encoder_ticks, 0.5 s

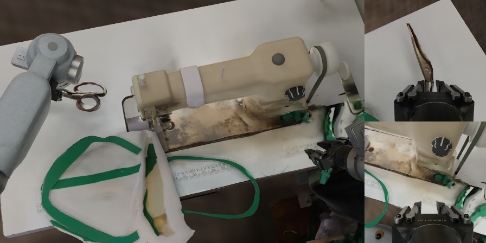R joints -46 -2 -24 132 95 -31 28, 345 -299 132, 45 14 -88, 29 -96 0, 33. L joints 0 -54 50 -63 -151 -4 -72, 654 270 77, 24 16 -96, 85 -51 13, 26. Camera 123 70 1162, 33 -8 -94, -23 -97 0
1521,2020,1774,3550,3126,1700,2367,33,2052,1429,2615,1331,331,2006,1231,26

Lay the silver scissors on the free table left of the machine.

1521,2020,1774,3550,3126,1700,2367,34,2074,1300,2575,1596,385,2102,1308,0
